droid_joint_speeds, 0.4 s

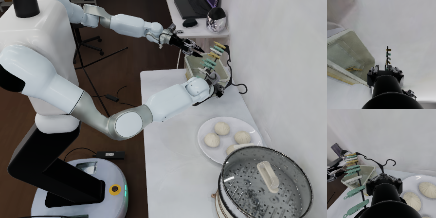R joints -9 80 -22 53 64 -30 1, 759 83 188, 64 59 -49, 47 -81 -35, 6. L joints 31 -33 10 -74 -129 24 8, 692 312 251, 82 -52 -25, 4 -38 92, 44. Camera 357 -862 974, 8 72 -69, 99 -11 0

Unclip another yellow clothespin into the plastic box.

[0.00, 0.00, 0.00, 0.00, 0.00, 0.00, 0.00, 1.00, -0.03, 0.03, -0.02, -0.08, -0.06, -0.01, -0.10, 0.53]
